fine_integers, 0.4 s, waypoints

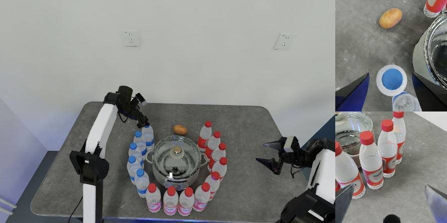R 321 -358 256, 48 69 -55, 81 -58 -1, 87. L 478 165 242, 31 -47 -83, -82 -58 2, 53. Camera -89 26 890, 70 3 -71, 6 -100 1
32120,-35758,25576,-21614,-11072,-11648,8687,47817,16468,24234,24510,-12613,7454,5313

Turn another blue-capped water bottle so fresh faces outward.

32127,-35761,25558,-21619,-11089,-11651,8800,48141,16282,21803,24716,-12372,7627,4211
